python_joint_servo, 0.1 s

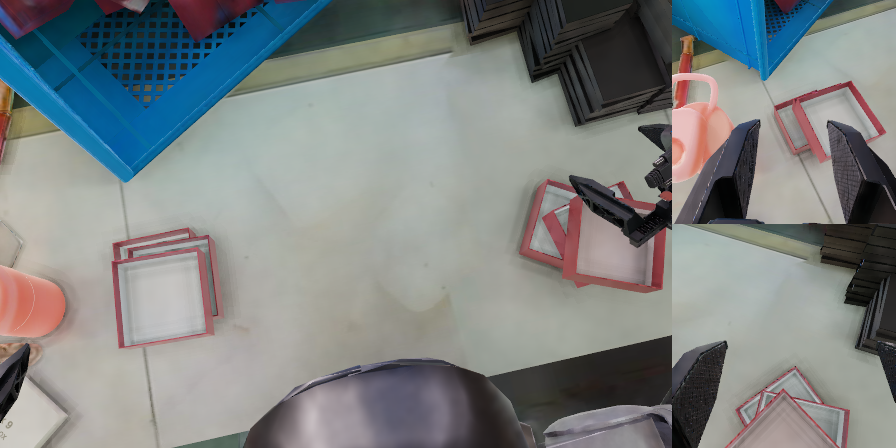R joints -3 -44 -47 -39 -5 81 84, 232 -275 170, 73 32 -60, 39 -92 -3, 82. L joints 33 58 91 -39 -56 75 -64, 169 268 234, 74 -38 -55, -44 -90 3, 38. Camera 105 16 708, 22 -5 -98, -21 -98 0
right.servo_j([-0.054, -0.769, -0.824, -0.682, -0.084, 1.406, 1.468])
right.gripper.move(0.082)
left.servo_j([0.576, 1.017, 1.590, -0.678, -0.981, 1.314, -1.114])
left.gripper.move(0.038)

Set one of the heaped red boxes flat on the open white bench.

left.servo_j([0.538, 0.917, 1.337, -0.703, -0.875, 1.048, -1.135])
left.gripper.move(0.022)
